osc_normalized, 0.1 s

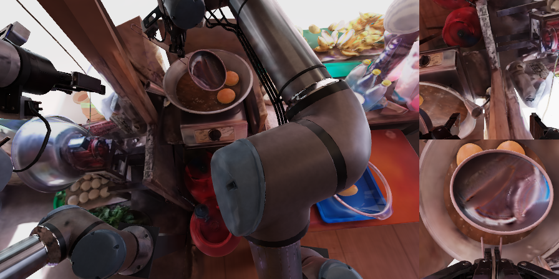R 648 180 333, 19 11 -98, -98 13 -18, 5. L 373 355 427, 50 -3 -87, 1 100 -3, 88. Camera 85 -12 759, 46 10 -88, 11 -99 -5

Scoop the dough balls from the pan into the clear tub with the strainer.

[0.003, 0.005, -0.036, 0.040, -0.020, -0.004, 1.00, 0.000, 0.000, 0.000, 0.000, 0.000, 0.000, -1.00]
